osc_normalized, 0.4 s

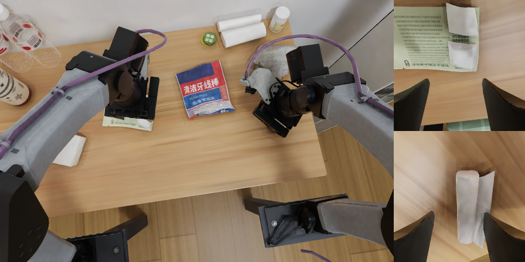R 255 -254 22, 15 25 -96, 74 -67 -6, 60. L 314 104 56, 14 -4 -99, -25 -97 1, 67. Camera 111 -19 707, 21 -3 -98, -16 -99 0

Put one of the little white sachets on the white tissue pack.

[0.020, 0.001, 0.078, -0.002, -0.017, -0.010, -0.39, -0.001, -0.022, -0.022, 0.004, 0.003, 0.006, -0.52]
